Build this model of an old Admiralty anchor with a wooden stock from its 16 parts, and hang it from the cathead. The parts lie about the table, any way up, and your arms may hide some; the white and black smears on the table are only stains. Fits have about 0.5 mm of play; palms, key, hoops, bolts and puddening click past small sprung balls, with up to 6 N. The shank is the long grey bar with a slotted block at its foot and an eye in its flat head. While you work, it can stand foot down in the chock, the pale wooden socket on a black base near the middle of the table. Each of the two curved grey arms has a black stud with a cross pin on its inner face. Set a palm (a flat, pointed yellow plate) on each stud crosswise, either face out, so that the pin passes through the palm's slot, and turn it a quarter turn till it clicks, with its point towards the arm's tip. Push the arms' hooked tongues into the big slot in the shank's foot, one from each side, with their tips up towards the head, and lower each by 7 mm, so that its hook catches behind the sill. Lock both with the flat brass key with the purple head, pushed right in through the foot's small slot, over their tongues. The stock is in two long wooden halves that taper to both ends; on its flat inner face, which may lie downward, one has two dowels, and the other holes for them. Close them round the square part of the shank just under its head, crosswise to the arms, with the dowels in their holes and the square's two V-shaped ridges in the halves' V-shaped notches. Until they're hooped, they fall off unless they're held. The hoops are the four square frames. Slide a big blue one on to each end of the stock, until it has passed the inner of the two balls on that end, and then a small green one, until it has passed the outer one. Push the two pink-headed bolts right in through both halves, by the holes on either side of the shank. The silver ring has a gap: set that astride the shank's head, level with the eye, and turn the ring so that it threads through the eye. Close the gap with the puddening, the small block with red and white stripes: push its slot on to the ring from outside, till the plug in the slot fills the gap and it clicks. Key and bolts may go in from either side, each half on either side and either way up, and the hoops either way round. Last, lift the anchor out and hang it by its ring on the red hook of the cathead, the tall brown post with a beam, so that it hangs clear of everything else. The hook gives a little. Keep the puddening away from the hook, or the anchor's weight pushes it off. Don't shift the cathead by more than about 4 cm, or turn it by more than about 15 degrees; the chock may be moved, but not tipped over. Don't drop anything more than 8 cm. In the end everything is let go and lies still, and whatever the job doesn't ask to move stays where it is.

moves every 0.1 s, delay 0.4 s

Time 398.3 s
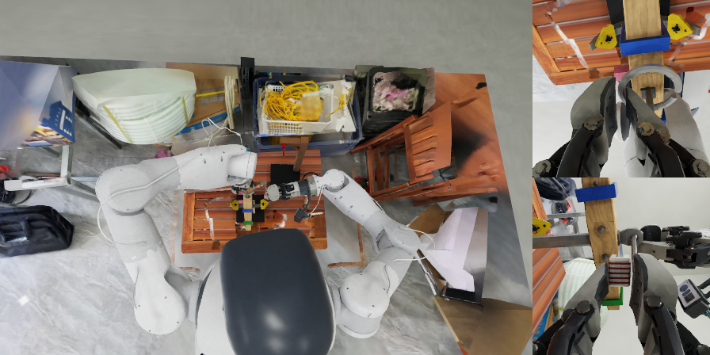C573 R500768317403500476499400505018e605743270 L477766323495600499599504488006e421660293

R494499502502498501490
R494499502
R496499502
hold
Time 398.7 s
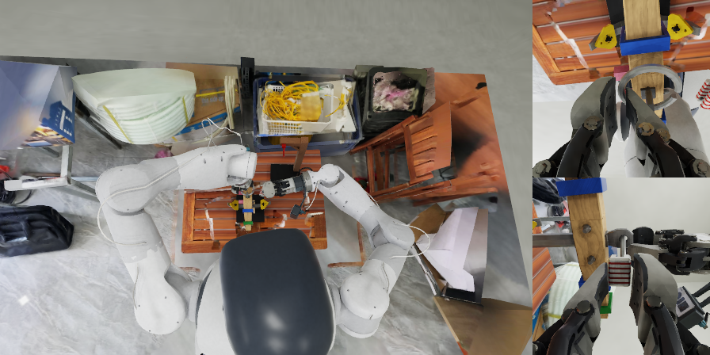C573 R497766318404500473500400503018e602743273 L477766323495600499599504488006e421660293

hold
hold
hold
R497501500501500499490
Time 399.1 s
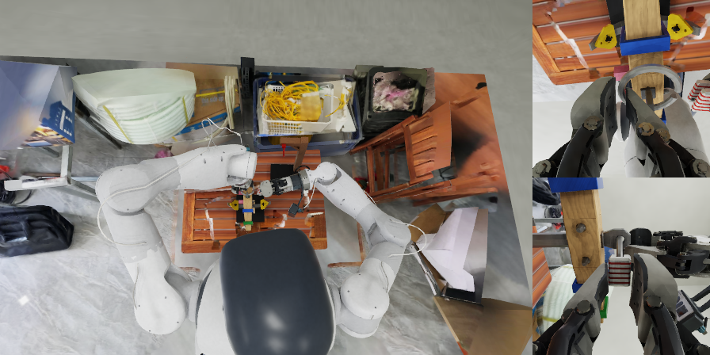C573 R494766319404499472501400501018e600743275 L477766323495600499599504488006e421660293

R495501501
R493500501501500499490
R495500501
hold
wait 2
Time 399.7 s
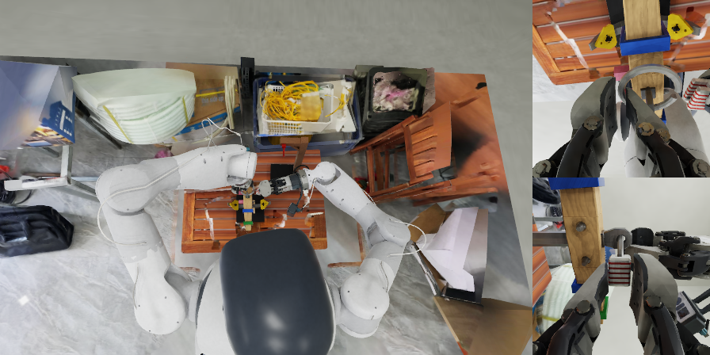C573 R493766319404501472499400500018e599743276 L477766323495600499599504488006e421660293

hold
R498500499
R497500499
R496500500
R496500500
R497500501
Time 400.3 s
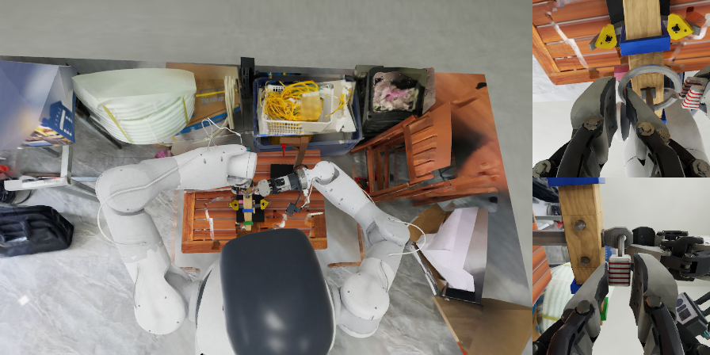C573 R492766320404501472499400500018e599743276 L477766323495600499599504488006e421660293

R497501502
R497501502
R496500502
R496500501
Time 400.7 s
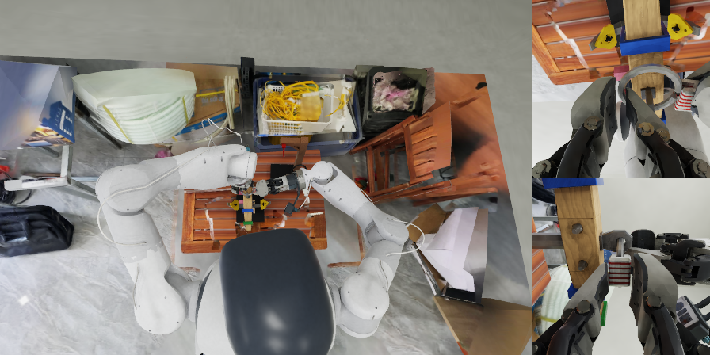C573 R490766319404501472499400499018e598743277 L477766323495600499599504489006e421660293

R497501501
R497501501
R496500501
R497500501
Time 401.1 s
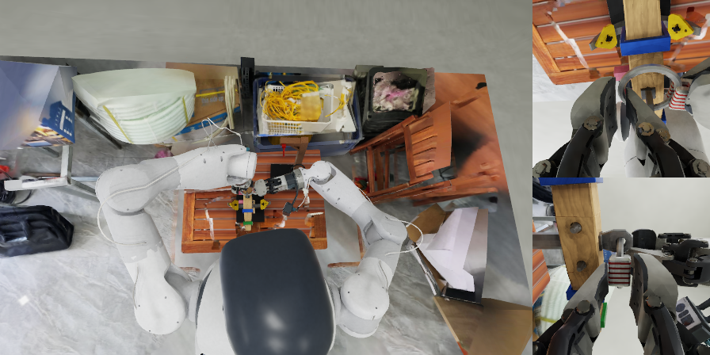C573 R489766320404501472499400499018e597743277 L477766323495600499599505489006e421660293

R497500501
R497500501
R498500501
L502499500
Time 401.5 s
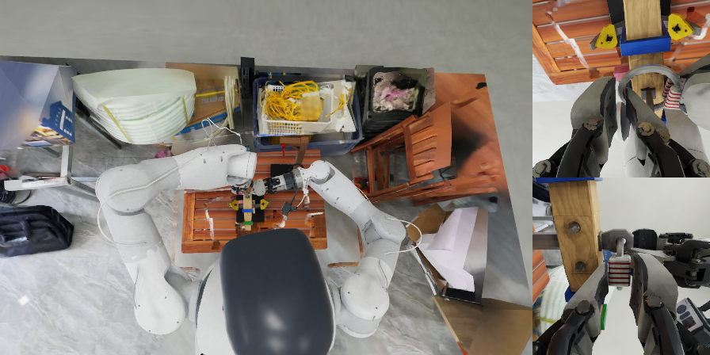C573 R488766320404501472499400499018e596743278 L477766323495600499599505489006e421660293

L502499500
L502500500
L502500500
L502499500
L502499500
L502499500499501499514
L502499500500501499510
L502499500500501500507
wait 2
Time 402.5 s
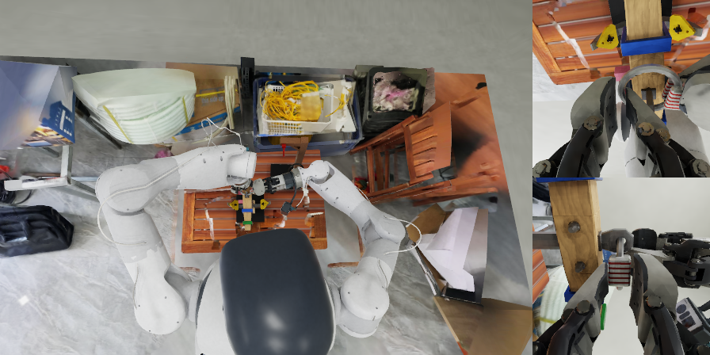C573 R488766320404501472499400499018e596743278 L476766324495600499599505489006e421660293

hold
L499502501495499501500
L498504501489498501500
L498506501486498501500
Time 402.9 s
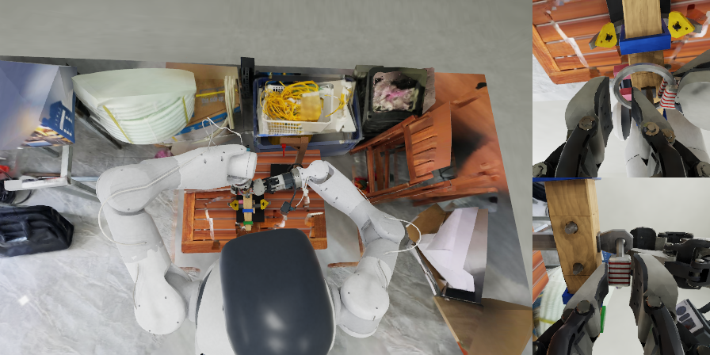C573 R487766320404501472499400499018e595744278 L477766323495600498599504488015e422660294

L498506502486499502500e522507509
L499504503487499502500e522508508
L499501503487498502500
L499501503493498501500
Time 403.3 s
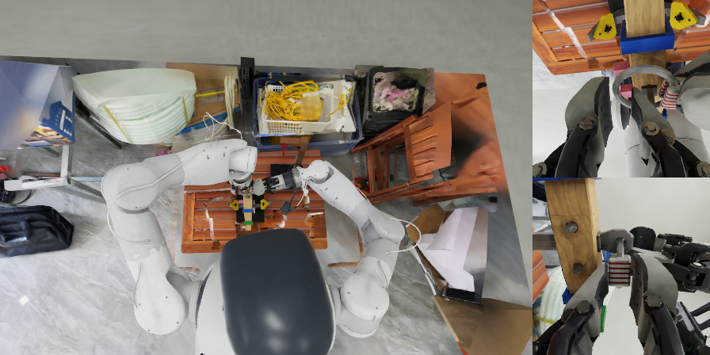C573 R487766320404501472499400499018e595744278 L477767322495599487599504488015e425662295

L499501503
hold
hold
L499500501500500500485
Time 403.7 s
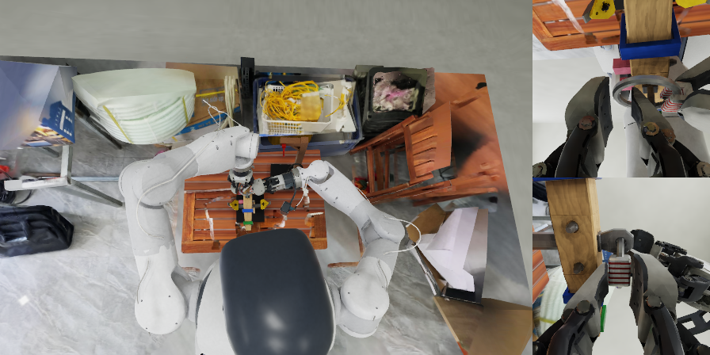C573 R487766320404501472499400499018e595744278 L477768322492595469599504488015e432665298

L499500501500500500485
L501500500500500500492
L501500500500500500493
L501499500500500500493
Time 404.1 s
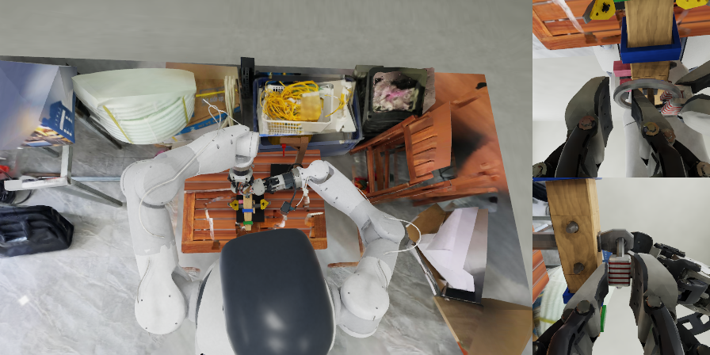C573 R487766321404501472499400500018e595744278 L476768322492594468599504489012e433666298

L501499500
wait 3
R500500500500500500517
R500500500500500500517
R500500500500500500513
hold
hold
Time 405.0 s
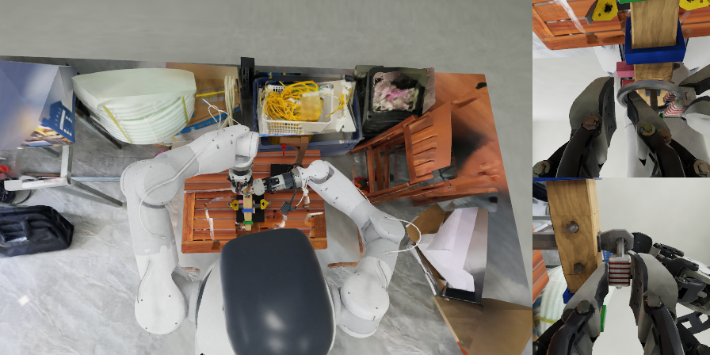C573 R487766321404501472499400499019e595744278 L476768323492594468599505489008e433666298

hold
hold
R512501503
R523501507
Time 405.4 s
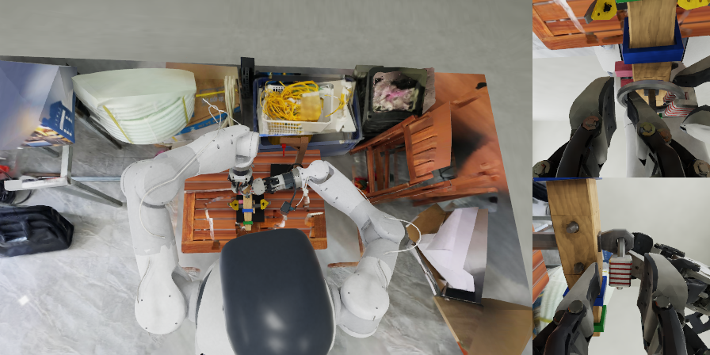C573 R487766320404501472499400499033e596743278 L476768322492594468599505489008e433666298

R533501512499502499500
R535499512498504499500
R533499511497504499500
R533496507496504499500
R534493504496505499500
R532492502496505499500
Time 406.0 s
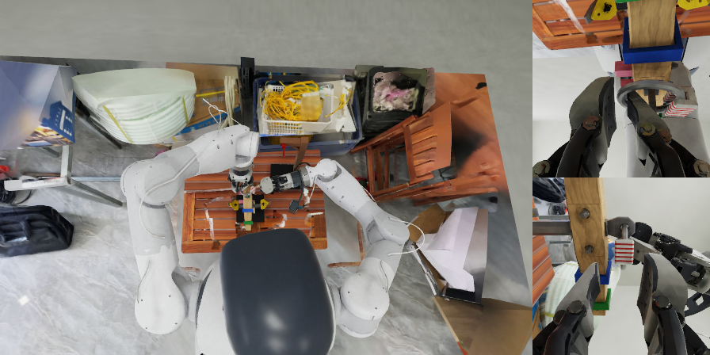C573 R497767323404502473498400501033e599742276 L476768323492594468599505489008e433666298

R531490499496505499500
R533488498495505498500
R532489499496505498500
R529488498497505499500
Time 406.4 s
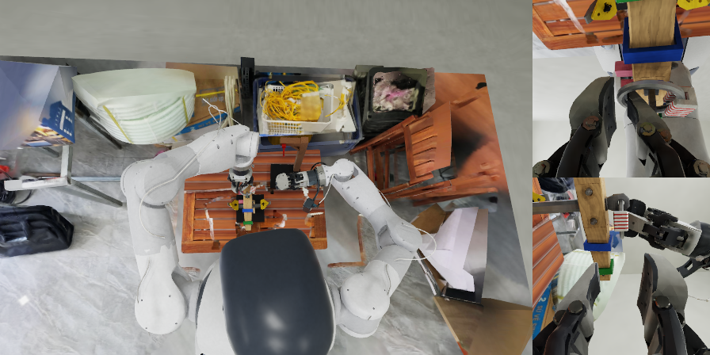C573 R510765325402502479497400507033e607739271 L476768323492594468599505489008e433666298

R526488497496504499500
R523491498497503499500
R518492499498503500500
R512494499
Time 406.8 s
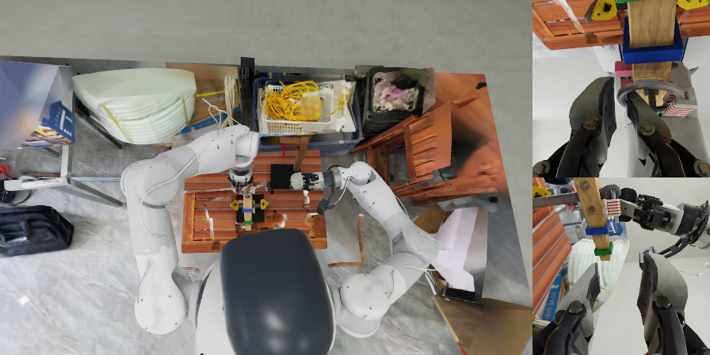C573 R523761325401503486495401514033e615734264 L476768323492594468599505489008e433666298

R510496499499501500500
R509496499498501500500
R509496500
R508496499499501500500
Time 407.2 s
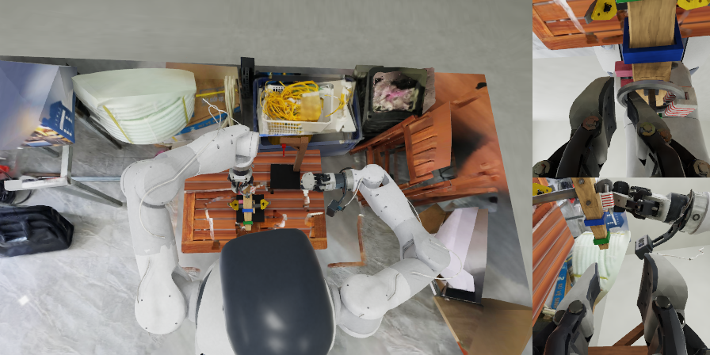C573 R532758324400504491495402518033e620731259 L476768323492594468599505489008e433666298

R507496500
R507497500499501499500
R507497500
R506496500500501500500
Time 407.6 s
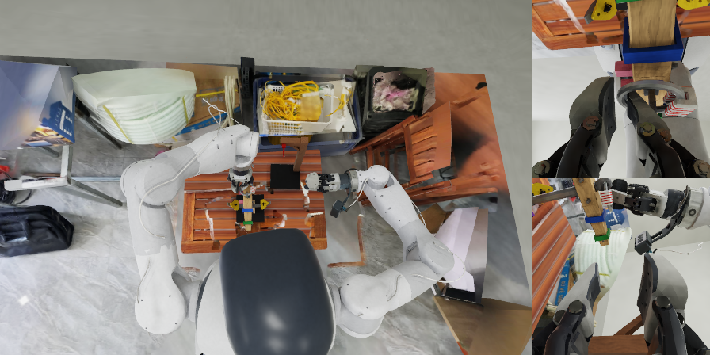C573 R535757324400504492495402520033e622729257 L476768323492594468599505489008e433666298

R503496500
R501497500
hold
hold
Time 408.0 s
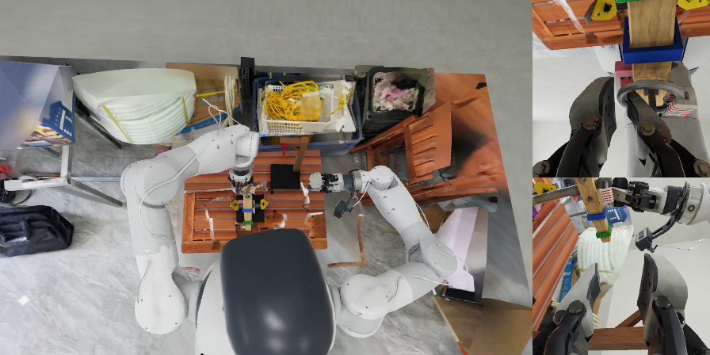C573 R538756323400505493494403522033e623728256 L476768323492594468599505489008e433666298

hold
hold
hold
hold
L501499501508500500493
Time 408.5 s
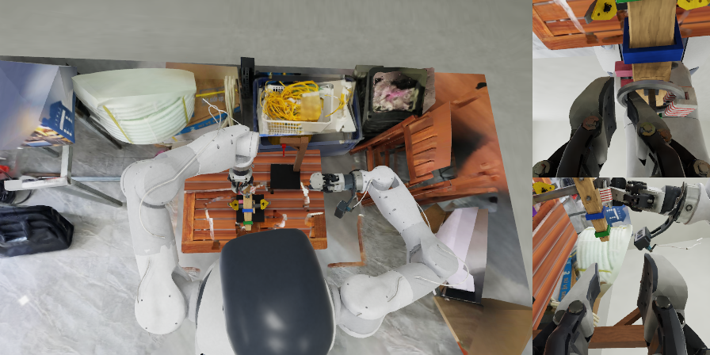C573 R538756323400504494494403522033e623728255 L476768323492594468599505489008e433666298

L501497502516500501493
L500496498518500502493
L500496497517500501493
L500496497517501501493
L501495497518501502493e495485490
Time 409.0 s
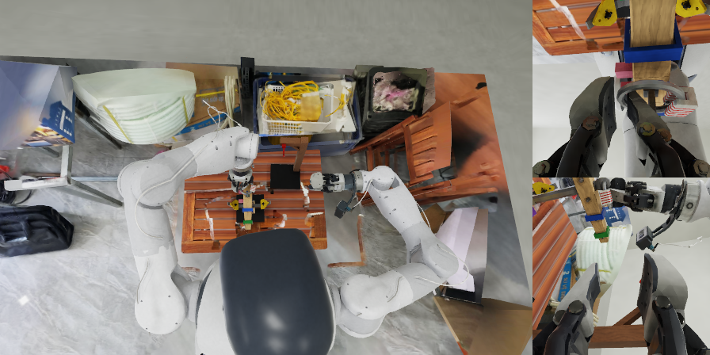C573 R538755323400504494494403522033e623728255 L476768324492597476599506490008e431664297

L501495497518501502493e499485490
L498496497518501503493
L499496496517501502493
L501497495517501501493e504492496
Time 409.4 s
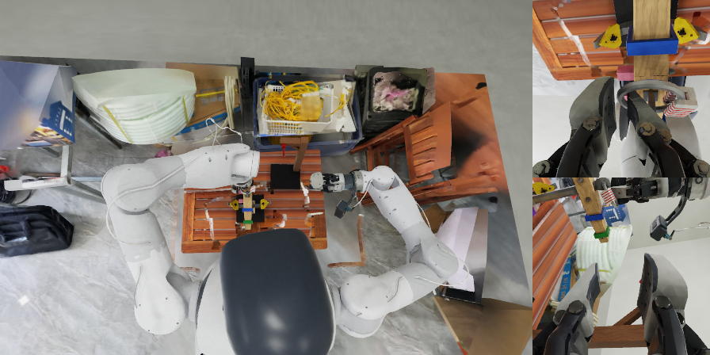C573 R538755323400504494494403522033e623728255 L477766324491600502599509494008e425659294

L501497495517501501493e512489496
L499496496518501503493
L499497495518501503493
L501497495518502503493e538484494
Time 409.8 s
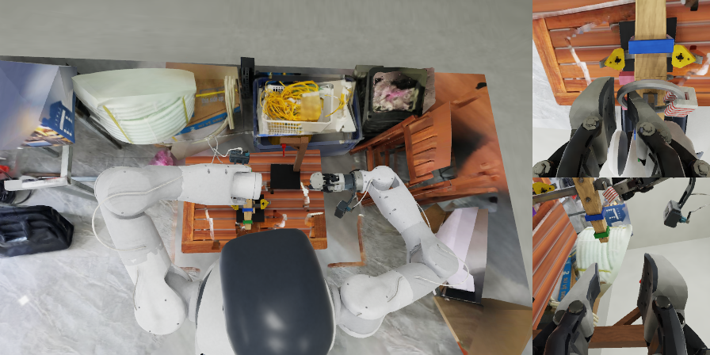C573 R538755323400504494494403522033e623728255 L476764324489596525599513497008e423656291

L500499496510502502493e530485493
L497500498503502502493
L498500500
hold
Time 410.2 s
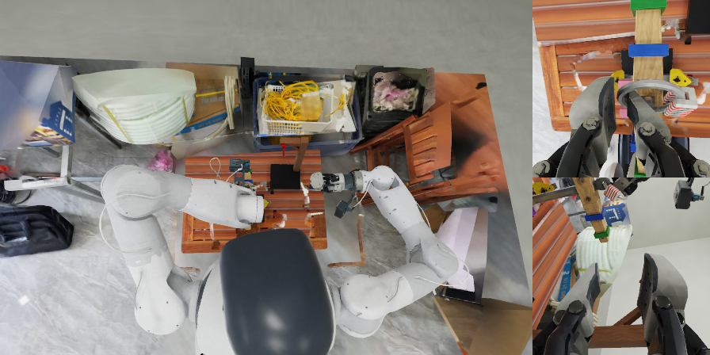C573 R538755323400504494494403522033e623728255 L477762323487584552599514502008e429653290

hold
hold
L499499501
L499499502
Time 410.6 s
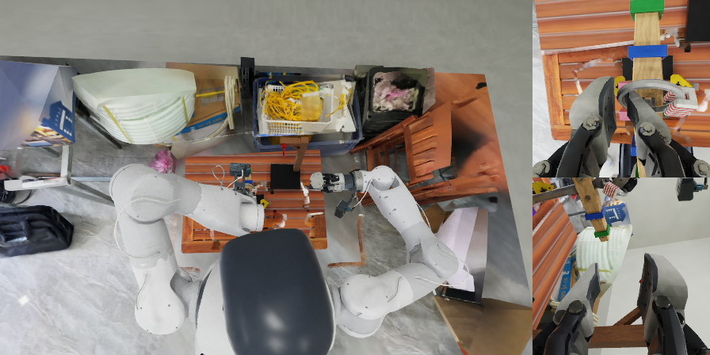C573 R538755323400504494494403522033e623728255 L477762322487581557599515501008e436649289

L499498502e515487490
L499498503e520484486
L498495505
L499495503
L501494502e511489489
L501493502e514487486
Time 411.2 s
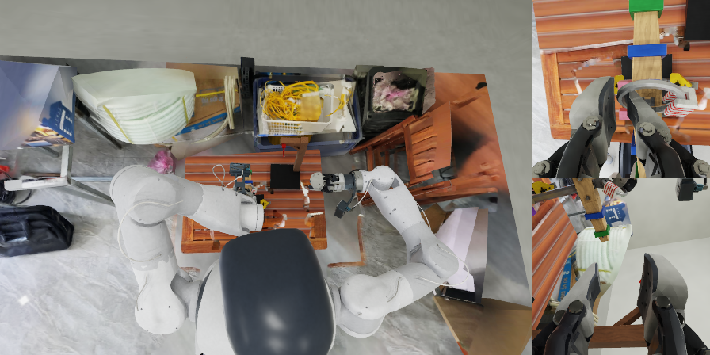C573 R538755323400504494494403522033e623728255 L477762322488582556599514501008e438647287

L499491504
L500491503
L501491502e507491489
L502491502e509489487
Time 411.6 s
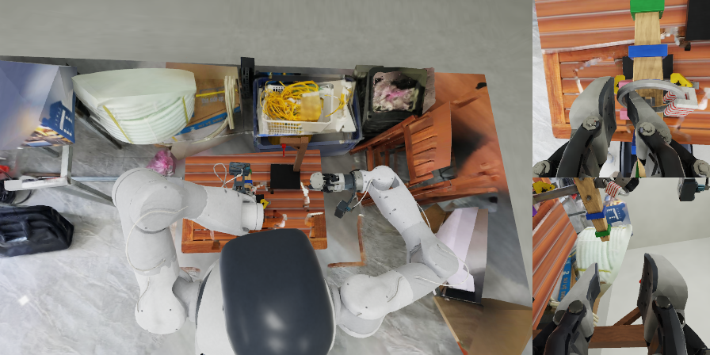C573 R538755323400504494494403522033e623728255 L477761323487582556599515501008e442643283

L500493503
L500493503
L500492502
L501492502e506492489
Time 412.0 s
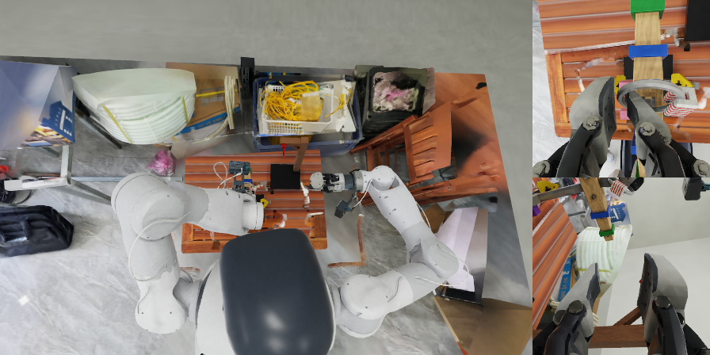C573 R538755323400504494494403522033e623728255 L477758323487582556599515501008e444640279

L502492502e508492488
L500491503
L500491503
L500491502
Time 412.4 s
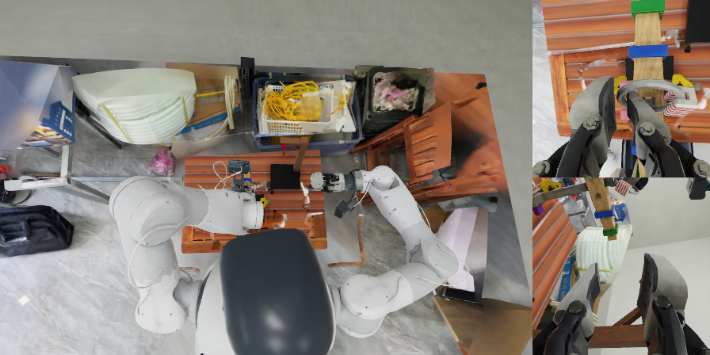C573 R538755323400504494494403522033e623728255 L477756323487582556599515501008e445638276

L501491502e504493489
L502491502e506493488
L500490503
L500491502
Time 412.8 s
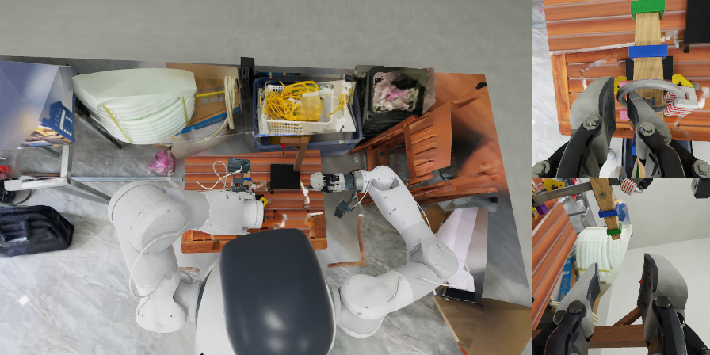C573 R538755323400504494494403522033e623728255 L476754323487581556599515501008e446635273

L501491503
L502491502
L502490503e504494488
L502490503e506494487
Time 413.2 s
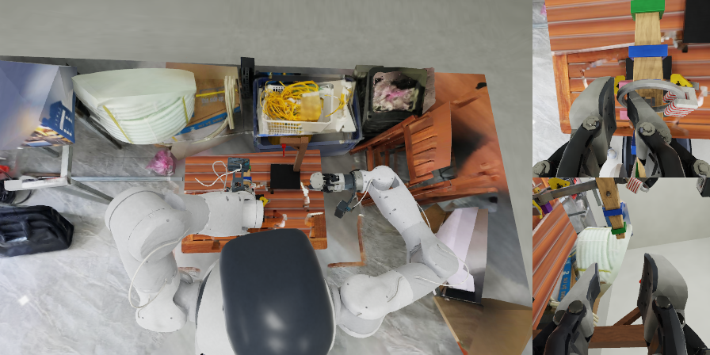C573 R538755323400504494494403522033e623728255 L476751323487582556599515501008e446633269

L500490504
L501490503
L500491502
L501494502
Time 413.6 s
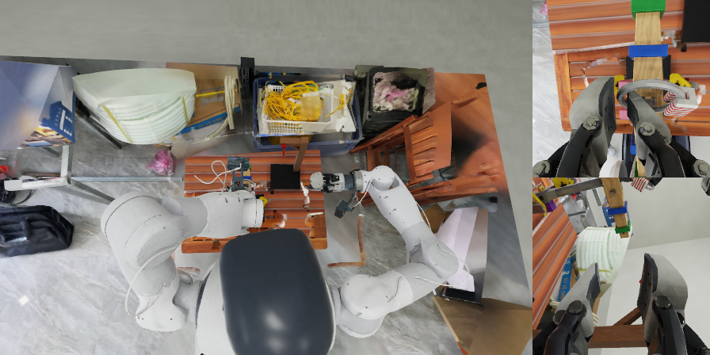C573 R538755323400504494494403522033e623728255 L477749322487582556599515501008e446631266

L501497502e504498496
L502497502e504499496
L501497503
L501498502
